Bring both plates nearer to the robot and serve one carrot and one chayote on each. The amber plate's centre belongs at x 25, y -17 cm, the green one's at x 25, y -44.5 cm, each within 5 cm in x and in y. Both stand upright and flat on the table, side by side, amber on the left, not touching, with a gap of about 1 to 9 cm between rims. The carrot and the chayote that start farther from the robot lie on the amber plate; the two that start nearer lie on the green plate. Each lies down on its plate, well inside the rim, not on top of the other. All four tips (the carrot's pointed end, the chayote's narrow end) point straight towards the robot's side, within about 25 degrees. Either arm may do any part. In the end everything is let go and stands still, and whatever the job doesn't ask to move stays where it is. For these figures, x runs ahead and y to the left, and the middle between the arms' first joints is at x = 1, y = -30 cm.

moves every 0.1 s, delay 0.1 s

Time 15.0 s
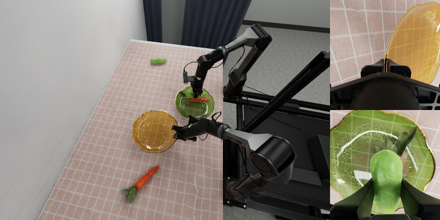C559 R547689388495599490502510599039 L517693324448585512419447525005

R500508466499517496490 L556499470502510501496
R496502482499510499490 L557500469502509501496
R495499492500505501490 L557501468502509500496
R495497497 L552501468501508500496
R495496499 L547501468500506500496
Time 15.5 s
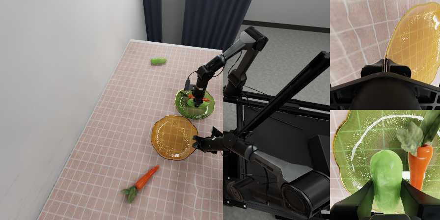C559 R549692377499600490521509597039 L541693312450584522424446535005

R495496500 L535501475499504500496
R495497500 L523501481
R496497500 L511501488
R497498500 L505501493
L502500495
